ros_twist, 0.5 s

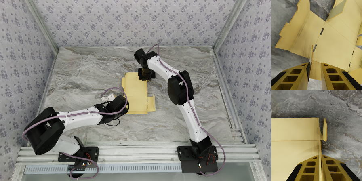R 449 -61 27, 17 -3 -99, -4 -100 3, 1. L 234 91 47, 54 -22 -81, 36 -82 45, 17. Camera -186 15 942, 52 -1 -86, -1 -100 0

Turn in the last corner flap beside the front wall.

right_twist: {linear: {x: 0.000, y: 0.000, z: 0.000}, angular: {x: 0.00, y: 0.00, z: 0.00}}
right_gripper: {position: 0.000}
left_twist: {linear: {x: -0.001, y: -0.019, z: 0.000}, angular: {x: 0.52, y: -0.24, z: -0.40}}
left_gripper: {position: 0.012}
